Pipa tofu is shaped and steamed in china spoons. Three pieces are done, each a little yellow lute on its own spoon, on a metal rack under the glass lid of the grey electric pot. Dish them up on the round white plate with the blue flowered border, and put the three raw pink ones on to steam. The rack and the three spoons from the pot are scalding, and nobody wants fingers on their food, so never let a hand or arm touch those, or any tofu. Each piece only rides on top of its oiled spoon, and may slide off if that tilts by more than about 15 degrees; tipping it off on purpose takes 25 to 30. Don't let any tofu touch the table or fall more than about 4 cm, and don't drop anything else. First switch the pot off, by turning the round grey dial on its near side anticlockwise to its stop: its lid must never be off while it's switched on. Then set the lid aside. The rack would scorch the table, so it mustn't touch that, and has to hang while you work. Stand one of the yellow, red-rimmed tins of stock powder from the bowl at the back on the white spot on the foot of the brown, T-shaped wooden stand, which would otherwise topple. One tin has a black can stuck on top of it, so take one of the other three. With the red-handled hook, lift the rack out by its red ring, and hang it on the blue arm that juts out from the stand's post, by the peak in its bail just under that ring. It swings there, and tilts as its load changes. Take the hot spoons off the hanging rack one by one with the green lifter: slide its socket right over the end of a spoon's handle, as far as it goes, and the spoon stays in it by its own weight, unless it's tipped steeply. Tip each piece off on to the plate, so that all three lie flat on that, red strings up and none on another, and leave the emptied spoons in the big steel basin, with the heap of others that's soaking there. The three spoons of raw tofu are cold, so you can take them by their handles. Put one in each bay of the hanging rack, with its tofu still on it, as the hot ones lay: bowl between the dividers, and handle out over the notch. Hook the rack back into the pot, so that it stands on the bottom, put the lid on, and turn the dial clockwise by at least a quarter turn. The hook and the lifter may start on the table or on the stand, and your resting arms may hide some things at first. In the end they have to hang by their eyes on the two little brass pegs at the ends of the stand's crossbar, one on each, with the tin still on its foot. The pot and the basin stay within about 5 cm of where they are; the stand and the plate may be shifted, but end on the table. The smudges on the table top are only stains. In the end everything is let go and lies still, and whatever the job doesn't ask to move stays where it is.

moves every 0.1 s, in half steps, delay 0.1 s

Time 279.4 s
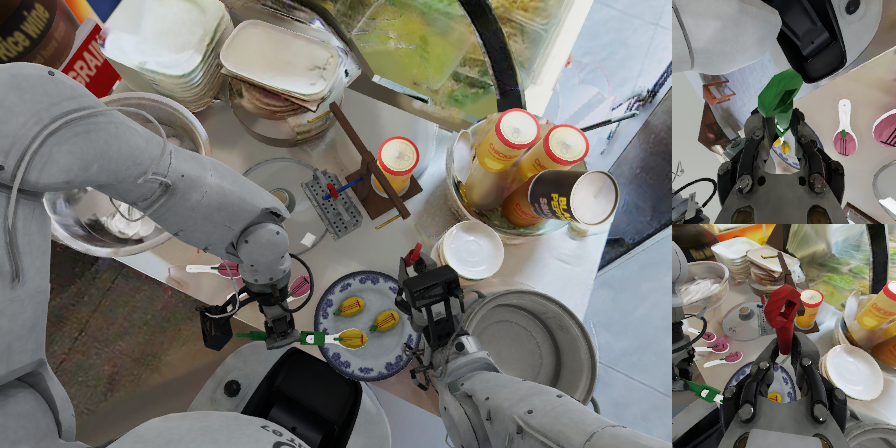C575 R530668283467530590594500534016e567572215 L477701249505579438462559572016e434582294

L508506488
L508504488501506502490
L505504492
L503502497
hold
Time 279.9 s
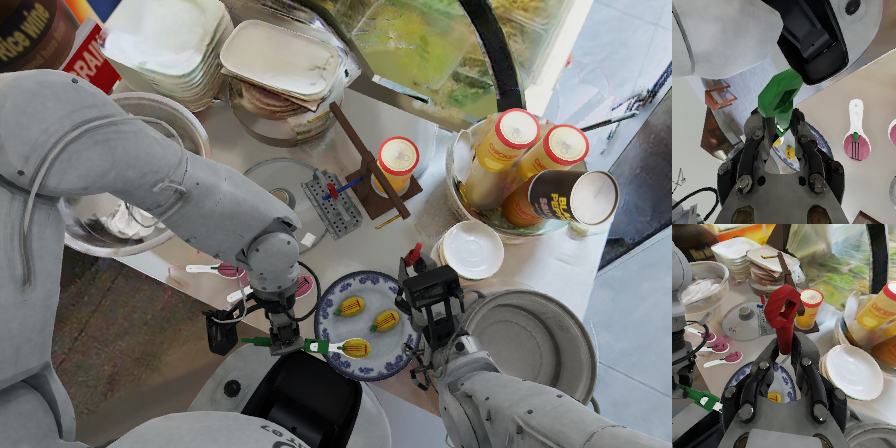C575 R530668283467530590594500534016e567572215 L478701247502579438465558573016e437583293

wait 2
L500494500500500506490
L500488500501500513490
L503484503501500515490
L504484505501502515490
L504484505501502515490
